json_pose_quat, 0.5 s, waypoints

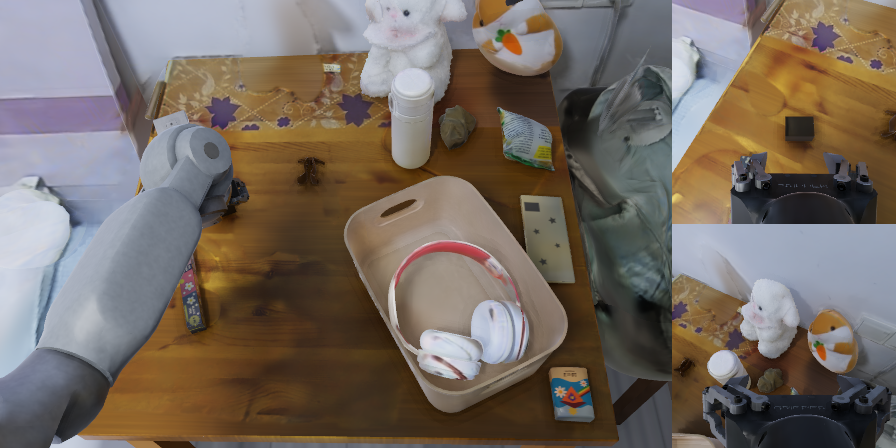R 665 -216 333, 56 9 -83, 16 -99 -1, 102. L 663 280 80, 47 3 -88, 7 -100 1, 70. Camera 65 199 878, 53 -10 -84, -29 -95 -8
{"right": {"position": [0.665, -0.216, 0.333], "rotation": [0.027, -0.952, -0.075, -0.295], "gripper": 0.102}, "left": {"position": [0.663, 0.280, 0.080], "rotation": [0.005, -0.969, -0.035, -0.243], "gripper": 0.070}}

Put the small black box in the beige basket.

{"left": {"position": [0.690, 0.273, 0.073], "rotation": [0.009, -0.979, -0.040, -0.202]}}
